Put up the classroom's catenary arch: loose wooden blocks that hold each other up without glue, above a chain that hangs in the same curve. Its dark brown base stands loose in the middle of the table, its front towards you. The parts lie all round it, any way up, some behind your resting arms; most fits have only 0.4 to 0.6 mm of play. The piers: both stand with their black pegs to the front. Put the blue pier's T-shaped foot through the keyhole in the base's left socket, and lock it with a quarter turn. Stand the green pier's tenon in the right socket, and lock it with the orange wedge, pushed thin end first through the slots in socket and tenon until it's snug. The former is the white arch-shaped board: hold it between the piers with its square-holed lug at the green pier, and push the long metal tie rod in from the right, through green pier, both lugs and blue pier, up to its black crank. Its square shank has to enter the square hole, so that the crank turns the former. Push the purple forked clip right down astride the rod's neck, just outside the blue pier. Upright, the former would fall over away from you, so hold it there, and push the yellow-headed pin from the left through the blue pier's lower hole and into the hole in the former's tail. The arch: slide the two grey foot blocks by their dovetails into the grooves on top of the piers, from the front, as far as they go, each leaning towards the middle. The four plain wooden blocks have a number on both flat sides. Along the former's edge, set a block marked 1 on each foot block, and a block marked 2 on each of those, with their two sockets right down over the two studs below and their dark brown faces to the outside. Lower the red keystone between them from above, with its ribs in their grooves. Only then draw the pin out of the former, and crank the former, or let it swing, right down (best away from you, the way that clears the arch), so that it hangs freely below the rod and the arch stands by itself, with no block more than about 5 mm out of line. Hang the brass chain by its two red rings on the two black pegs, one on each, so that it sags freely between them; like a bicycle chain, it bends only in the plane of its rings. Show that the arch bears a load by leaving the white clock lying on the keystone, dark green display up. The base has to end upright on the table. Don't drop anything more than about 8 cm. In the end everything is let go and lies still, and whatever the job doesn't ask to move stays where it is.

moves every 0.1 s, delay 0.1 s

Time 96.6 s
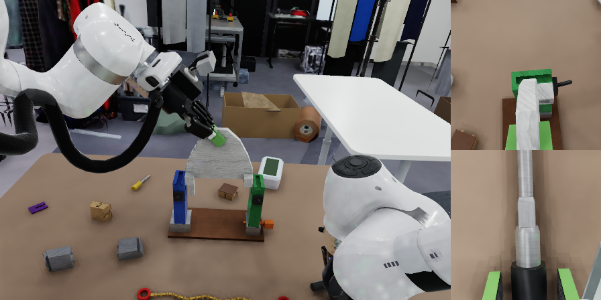C530 R574649354521597507529501404043e602514265 L506586405572569499499499400015e413518297

R500501501499500500460 L502502501
R500500501500500500468
R500500500500500500474
R500500500500500500474
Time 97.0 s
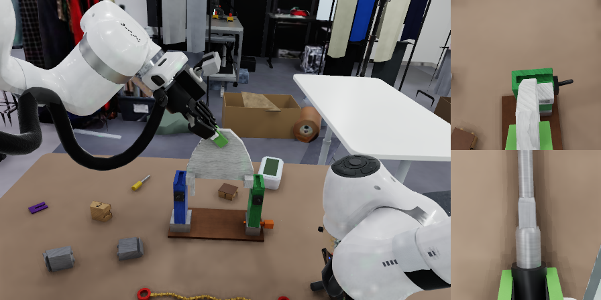C530 R574649354521597507529500404026e602514265 L507587405570571499500498400015e414519298

R500500500500500500475
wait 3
L501503500
L501507500
L501511500
L501510500
L501508500
